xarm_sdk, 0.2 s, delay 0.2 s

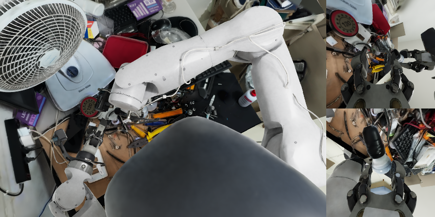R 358 -61 210, -1 0 -100, 61 -79 -1, 53. L 409 75 182, 56 -74 -38, -12 -52 84, 60. Camera 166 -6 1009, 18 -15 -97, -63 -78 0
right.set_servo_cartesian([357.9, -61.4, 209.8, -179.6, 0.3, 37.5])
right.set_gripper_position(370)
left.set_servo_cartesian([409.2, 75.4, 182.3, 114.1, -22.5, 27.6])
left.set_gripper_position(425)

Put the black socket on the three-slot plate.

right.set_servo_cartesian([357.9, -61.4, 209.8, -179.6, 0.3, 37.6])
right.set_gripper_position(250)
left.set_servo_cartesian([385.5, 37.1, 197.6, 101.7, -3.8, 28.1])
left.set_gripper_position(421)
